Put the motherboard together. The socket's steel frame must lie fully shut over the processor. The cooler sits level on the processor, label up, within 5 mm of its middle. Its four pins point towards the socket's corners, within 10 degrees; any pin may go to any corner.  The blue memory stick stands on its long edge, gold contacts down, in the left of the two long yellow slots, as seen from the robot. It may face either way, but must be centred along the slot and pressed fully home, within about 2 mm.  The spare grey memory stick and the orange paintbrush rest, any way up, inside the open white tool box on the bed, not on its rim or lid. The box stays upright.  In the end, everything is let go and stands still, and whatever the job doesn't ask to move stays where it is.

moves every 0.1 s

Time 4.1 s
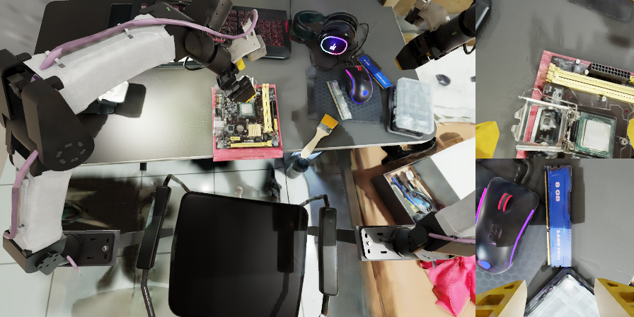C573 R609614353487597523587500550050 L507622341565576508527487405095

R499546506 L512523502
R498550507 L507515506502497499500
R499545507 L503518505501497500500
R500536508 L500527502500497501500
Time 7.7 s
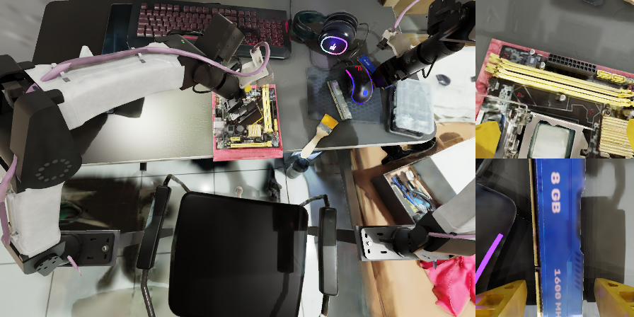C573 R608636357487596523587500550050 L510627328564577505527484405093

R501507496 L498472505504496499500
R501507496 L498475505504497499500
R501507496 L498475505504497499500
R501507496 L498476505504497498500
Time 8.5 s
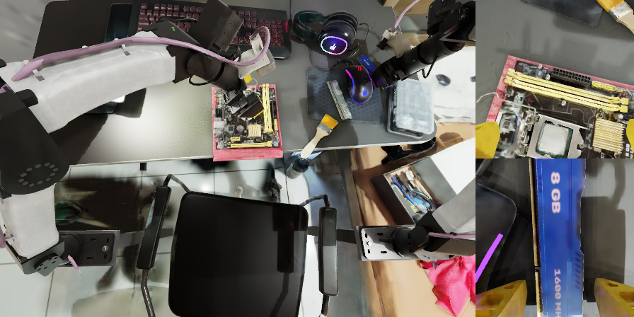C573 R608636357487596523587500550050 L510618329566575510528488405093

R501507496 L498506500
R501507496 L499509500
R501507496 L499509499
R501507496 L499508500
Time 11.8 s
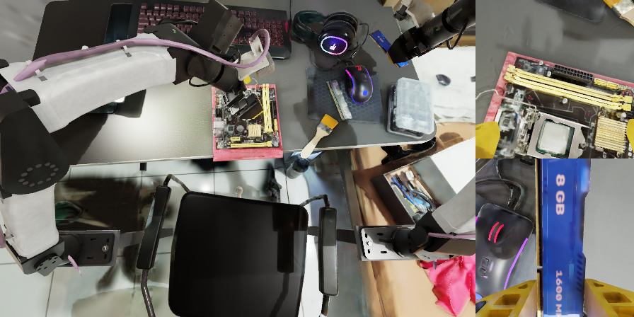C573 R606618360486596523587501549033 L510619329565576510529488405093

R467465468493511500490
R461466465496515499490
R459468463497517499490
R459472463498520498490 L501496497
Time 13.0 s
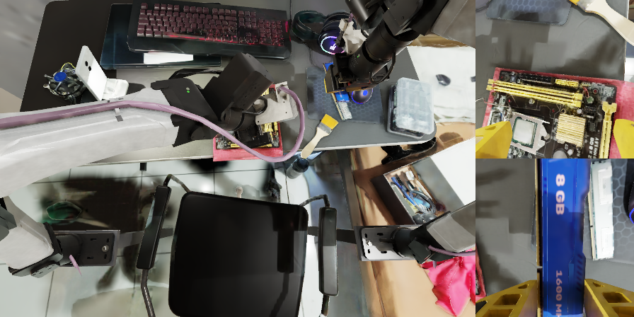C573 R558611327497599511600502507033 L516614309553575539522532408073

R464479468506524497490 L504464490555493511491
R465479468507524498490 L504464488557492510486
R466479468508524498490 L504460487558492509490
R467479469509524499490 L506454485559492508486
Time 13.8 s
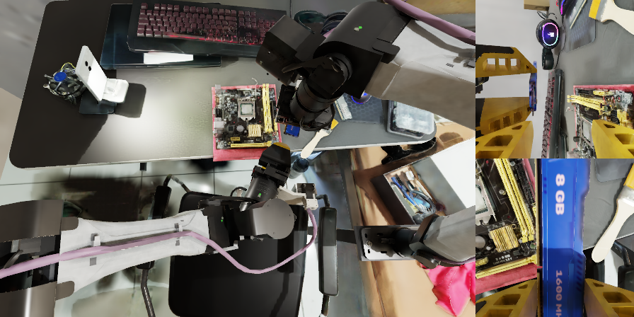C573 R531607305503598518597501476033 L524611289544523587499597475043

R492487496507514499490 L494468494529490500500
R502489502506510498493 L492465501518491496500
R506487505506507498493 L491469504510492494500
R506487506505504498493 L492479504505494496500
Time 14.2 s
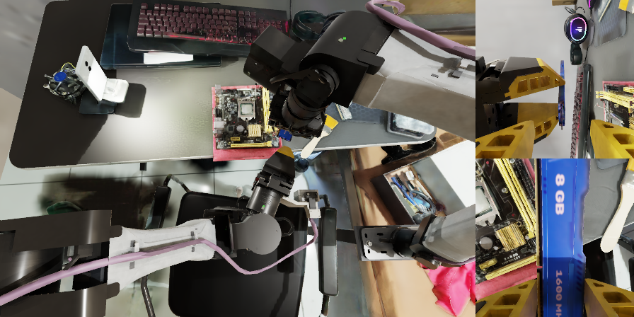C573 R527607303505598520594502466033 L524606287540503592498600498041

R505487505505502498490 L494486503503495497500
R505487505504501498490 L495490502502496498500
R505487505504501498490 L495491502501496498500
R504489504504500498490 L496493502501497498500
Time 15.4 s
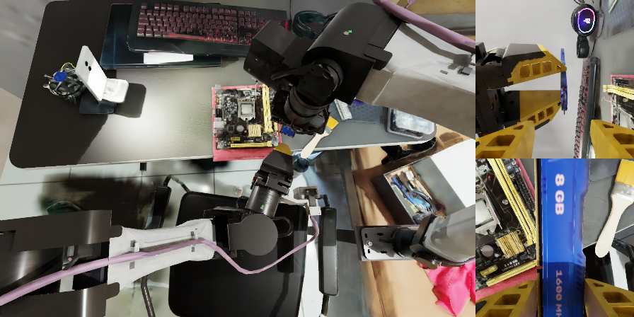C573 R529605304508597524593501464033 L522604288536500593499600500041

R499498500500500501493 L501498500
R499498499500500501493 L501498500
L501498500
L501498499
L501498500
L500498500
L500498500
L500498500
L500498500
L500498500
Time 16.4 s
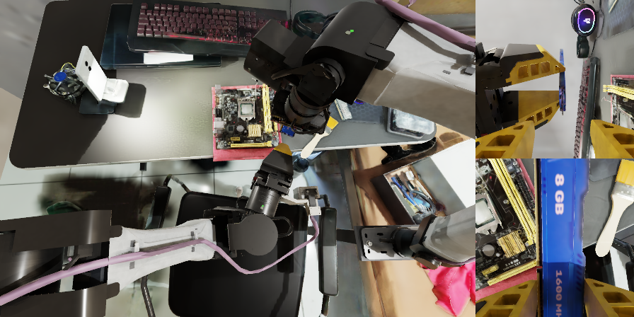C573 R529604304508597525593501464033 L522604288536500593499600500041

L500498500
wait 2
L503499504500500499494
L506499509500500499494
L511500517500500500486
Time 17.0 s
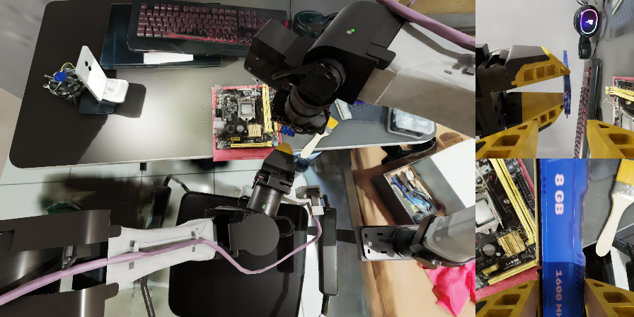C573 R529604304508597524593502464033 L524602289536499593502600501033

L514505525500500501489
L513513526499500503494
L511522522499501506500
L509529514499502508500
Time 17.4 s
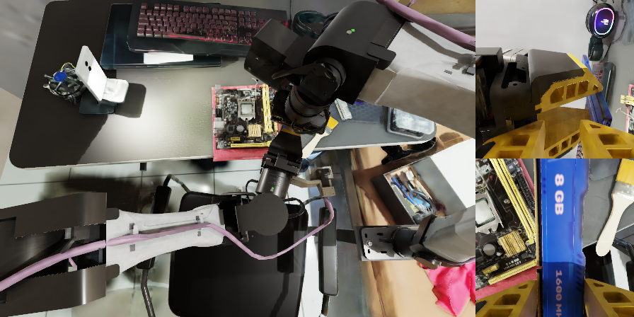C573 R529604304508597524593502464033 L526597296534497594506600501025

L508529510499502508500
L507525507499502507500
L505526506499502507500
L504526506499502507500
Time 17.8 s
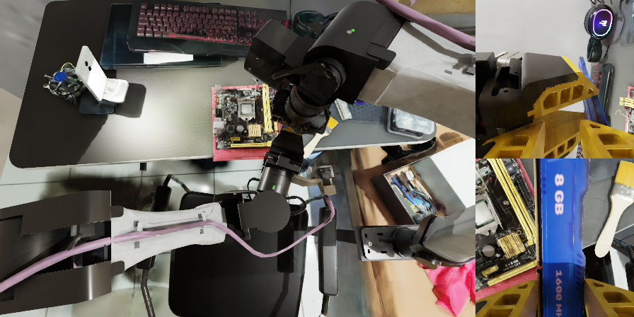C573 R529604304508597525593501464033 L527597296534497594506600501025

L504526506499502507500
L504526506499502507474
L504526506499502507474
L503523505499501506490
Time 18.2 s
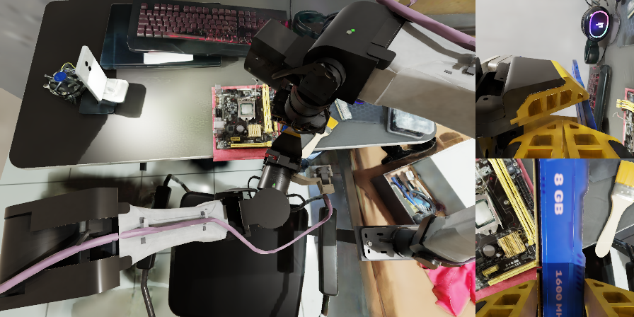C573 R529604304508597525593501464033 L528600297536497593505600501000

L501517502499500505500
L500516502499500505500
L500516502499500506500
R499501499499500501526 L499516502499500506500
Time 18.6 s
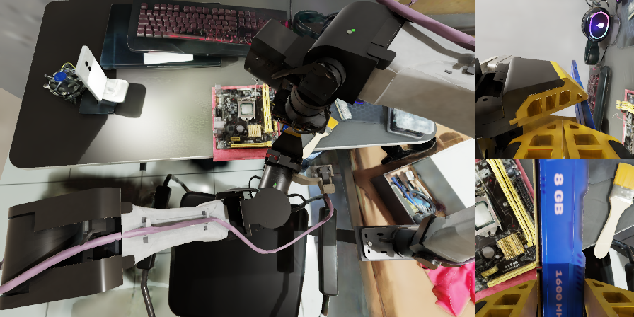C573 R529604305509596525593501464033 L528600298536497593505600501000

R499501499499500501526 L499516501499500506500
R500500501500500500518 L498513501499500505500
R502500503 L498500498
R502500503 L499491496
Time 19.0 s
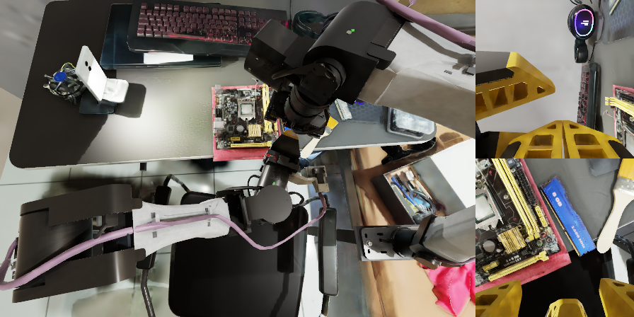C573 R528604303507597523593502465057 L528606299536501593497600500000

R502500503 L499490496500500497500
R503500505501500499500 L499490497497500488500
R504500507500500500500 L499490498494500480500
R505500512498500501500 L499489499487500463500
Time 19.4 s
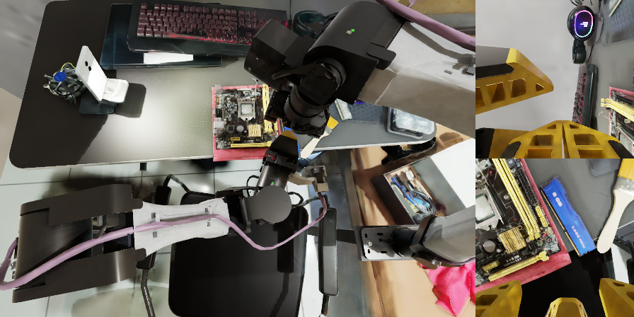C573 R528604304506597523593502465057 L528607299536502593505600496000

R506501515495499501500 L499489499482500450500
R507502518493499502500 L499489499478500440500
R507506515491499501500 L499489498476500435500
R507513509490498499500 L499488498475500432500
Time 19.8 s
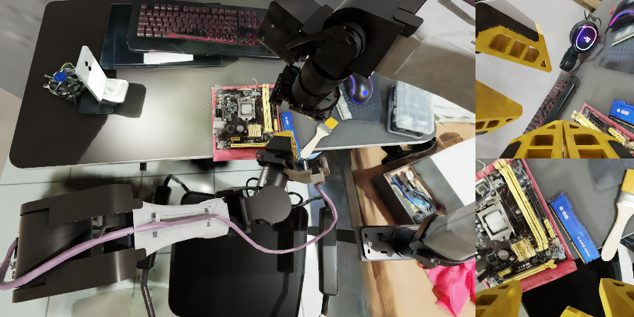C573 R529601310501598521593507463057 L528607299536502593553582478000

R506516504489497497500 L499488499475500430500
R504515500491497497500 L499488499475500432500
R503513499493497497500 L499487499476500434500
R503513498494498497500 L499488499481500447500
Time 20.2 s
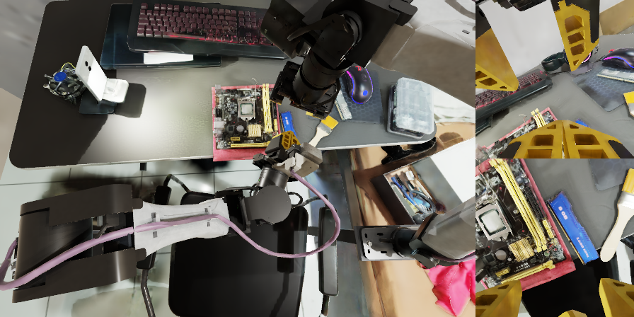C573 R530602311500598517593506464057 L528607299536501593588531465000

R503512499495498497500 L499487499486500458500
R503512499495499497500 L499487499491500473500
R503512499496499497500 L499487498495500483500
R503511500496500497500 L499488498498500490500
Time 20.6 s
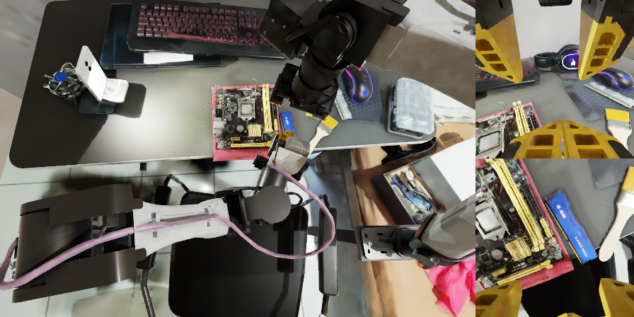C573 R530603311502599515593504465058 L528607299536501593593505464000

R502507500497500498500 L499487498499500493500
R502504499 L499487499500499495500
L500487499500499496500
L499487499501499497500
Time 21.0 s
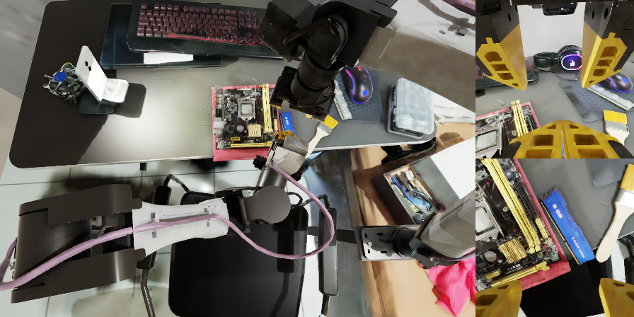C573 R531605311503599513593501465058 L528607299536501593593502464000

L500488500
L500492500
L500497500
hold
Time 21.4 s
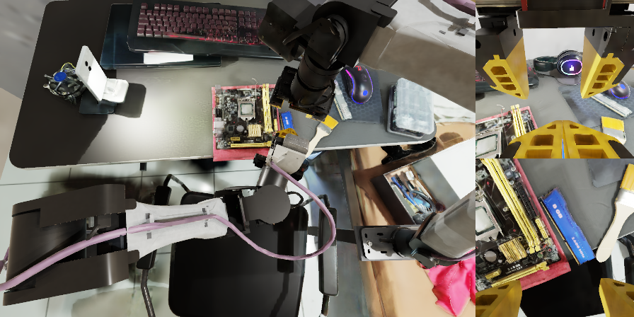C573 R531605311503599513593501465058 L528604299536500593593500464000

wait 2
L498500495
L496500490
R501504500502495500500 L492500481504500512514
R503510499504491501500 L487500475509500524508
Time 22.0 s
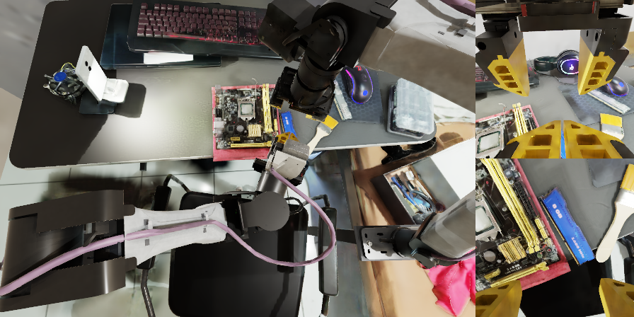C573 R531606310504599512594501466058 L527604295536499593593505464006

R506523499507480501500 L484499472516499542512
R506529501512471504500 L483499472522499555505
R503532506515465506495 L484500475526498566516
R499532512518461508495 L484500479529497573512
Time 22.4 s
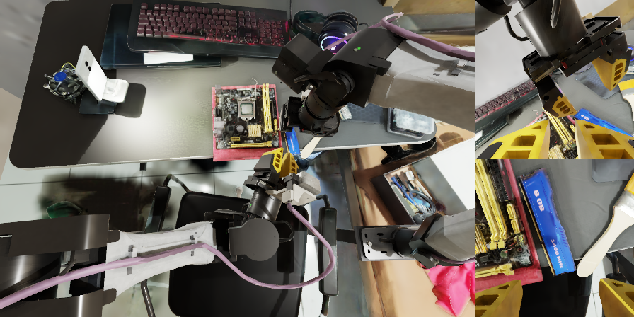C573 R538619305501599514600500491055 L523603285538500593577555469021

R493529517517471508500 L487500485529497575516
R490528519514481508500 L488501489529497575510
R487520519511490506500 L491501495525498564511
R489516516507495505500 L494503498521498554506
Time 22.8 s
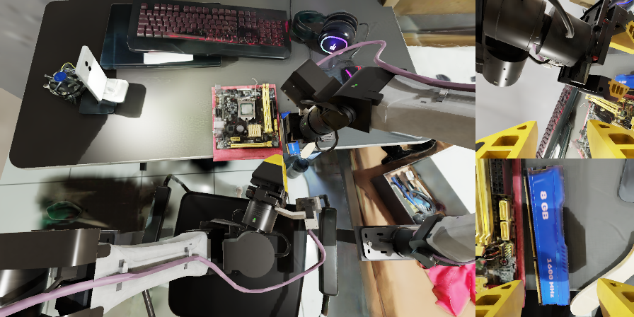C573 R538628307494597522599504510054 L521602281536500593524596490037

R492513513504497502500 L496503500514499536500
R497517508 L497503500508499521500
R500517505500499499500 L497503500504500511500
R501515503 L497503500502500506500
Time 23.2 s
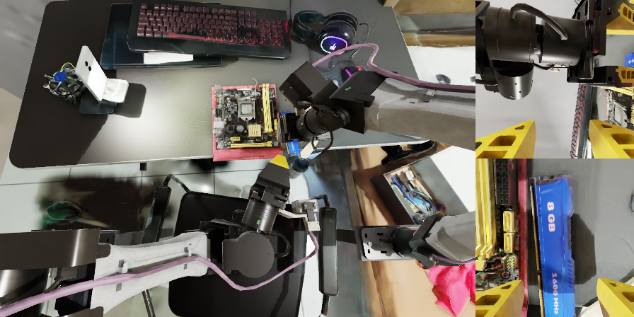C573 R537631308493597523599504512054 L521602281536500593502600499039

R500511504 L497503500501500503500
R500509503 L497503500
R499507503 L498502500
R500507503
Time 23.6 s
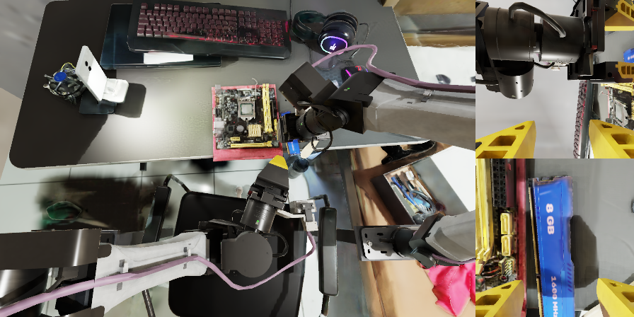C573 R537632308493597523599505512054 L520603281536500593499600500039

R500507502
R500507502
R500507502
R499504501
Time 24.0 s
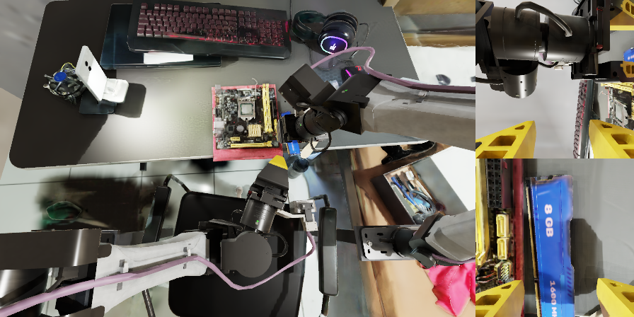C573 R537633309493597523599504512054 L520603281536500593499600500039

R499501501
hold
hold
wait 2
R500500498499501499495
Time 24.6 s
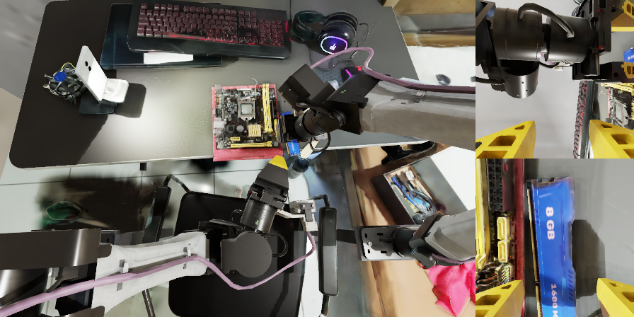C573 R537633309493597523599505512053 L520603281536500593499600500039

R499501496499502499495
R497501495499502499492
R498502494499503499494
R498503494499503498500
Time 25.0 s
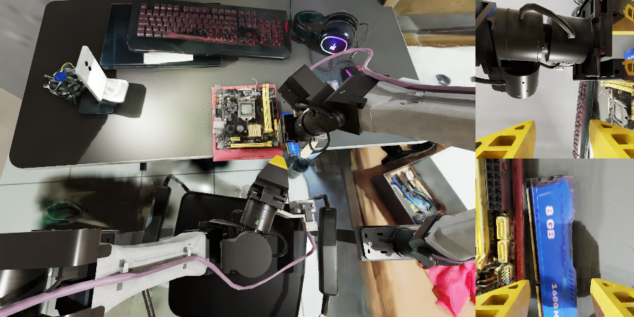C573 R537634309493597523599505511045 L520603281536500593500600500039

R499504494498502498500
R501506495498502497500
R502506496498502497500
R501505496498501498500
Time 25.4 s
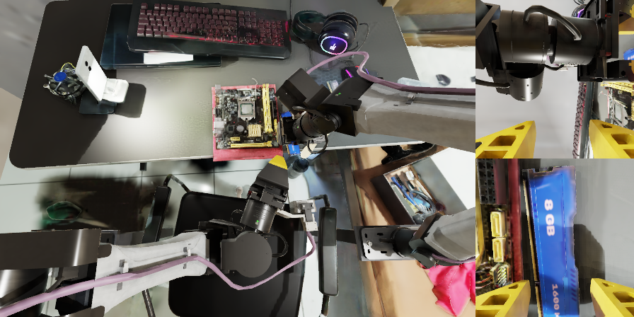C573 R537635308494597522599504510044 L520603281536500593500600500039

R501505496
R501505496498501498500
R501506496498501498500
R501506496498501498500
